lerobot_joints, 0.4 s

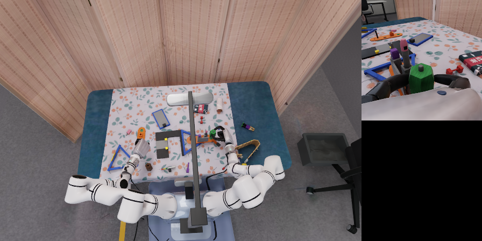R joints 26 -94 19 -95 -44 67 6, 438 -194 107, 47 84 -26, 87 -49 -3, 35, tips -9 95 124, -21 123 149, -26 82 95, -39 82 75, -56 86 66. L joints -23 -69 -11 -116 68 53 94, 358 274 122, 19 19 -96, 73 -68 1, 44, tips 18 90 121, 37 133 141, 39 81 90, 54 82 79, 65 87 60. Camera -110 31 1359, 46 -1 -89, -7 -100 -2
{"right_j1.pos": 26.3, "right_j2.pos": -94.3, "right_j3.pos": 18.6, "right_j4.pos": -95.2, "right_j5.pos": -44.4, "right_j6.pos": 67.1, "right_j7.pos": 6.4, "right_grip.pos": 35, "right_thumb_x.pos": -8.6, "right_thumb_y.pos": 94.8, "right_thumb_z.pos": 123.6, "right_index_x.pos": -21.5, "right_index_y.pos": 123.4, "right_index_z.pos": 149.0, "right_middle_x.pos": -26.5, "right_middle_y.pos": 81.8, "right_middle_z.pos": 94.8, "right_ring_x.pos": -39.4, "right_ring_y.pos": 82.2, "right_ring_z.pos": 75.4, "right_little_x.pos": -56.5, "right_little_y.pos": 86.4, "right_little_z.pos": 66.4, "left_j1.pos": -22.8, "left_j2.pos": -68.7, "left_j3.pos": -11.3, "left_j4.pos": -116.1, "left_j5.pos": 67.7, "left_j6.pos": 52.7, "left_j7.pos": 94.0, "left_grip.pos": 43, "left_thumb_x.pos": 17.5, "left_thumb_y.pos": 89.9, "left_thumb_z.pos": 121.1, "left_index_x.pos": 37.3, "left_index_y.pos": 133.3, "left_index_z.pos": 141.3, "left_middle_x.pos": 38.9, "left_middle_y.pos": 81.3, "left_middle_z.pos": 89.9, "left_ring_x.pos": 54.2, "left_ring_y.pos": 82.1, "left_ring_z.pos": 78.6, "left_little_x.pos": 65.0, "left_little_y.pos": 87.1, "left_little_z.pos": 60.2}

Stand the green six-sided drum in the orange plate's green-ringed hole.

{"right_j1.pos": 25.6, "right_j2.pos": -96.9, "right_j3.pos": 16.7, "right_j4.pos": -91.7, "right_j5.pos": -49.2, "right_j6.pos": 67.7, "right_j7.pos": 8.0, "right_grip.pos": 0, "right_thumb_x.pos": -8.6, "right_thumb_y.pos": 94.7, "right_thumb_z.pos": 123.8, "right_index_x.pos": -21.5, "right_index_y.pos": 123.3, "right_index_z.pos": 149.0, "right_middle_x.pos": -26.5, "right_middle_y.pos": 81.8, "right_middle_z.pos": 94.8, "right_ring_x.pos": -39.4, "right_ring_y.pos": 82.2, "right_ring_z.pos": 75.4, "right_little_x.pos": -56.5, "right_little_y.pos": 86.4, "right_little_z.pos": 66.4, "left_j1.pos": -22.8, "left_j2.pos": -68.7, "left_j3.pos": -11.3, "left_j4.pos": -116.1, "left_j5.pos": 67.7, "left_j6.pos": 52.7, "left_j7.pos": 94.0, "left_grip.pos": 49, "left_thumb_x.pos": 17.3, "left_thumb_y.pos": 90.4, "left_thumb_z.pos": 120.4, "left_index_x.pos": 37.3, "left_index_y.pos": 133.3, "left_index_z.pos": 141.3, "left_middle_x.pos": 38.9, "left_middle_y.pos": 81.3, "left_middle_z.pos": 89.9, "left_ring_x.pos": 54.2, "left_ring_y.pos": 82.1, "left_ring_z.pos": 78.6, "left_little_x.pos": 65.0, "left_little_y.pos": 87.1, "left_little_z.pos": 60.2}
